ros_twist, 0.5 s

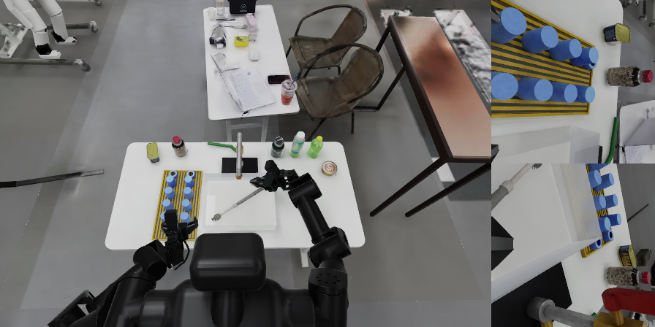R 544 -87 101, 20 81 -55, 95 -29 -8, 0. L 364 232 116, 78 8 -62, 12 -99 1, 106. Camera -7 -29 1252, 49 -1 -87, -1 -100 1

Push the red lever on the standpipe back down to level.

right_twist: {linear: {x: 0.069, y: 0.006, z: 0.155}, angular: {x: 0.99, y: 0.56, z: -0.95}}
right_gripper: {position: 0.000}
left_twist: {linear: {x: 0.000, y: 0.000, z: 0.000}, angular: {x: 0.00, y: 0.00, z: 0.00}}
left_gripper: {position: 0.106}
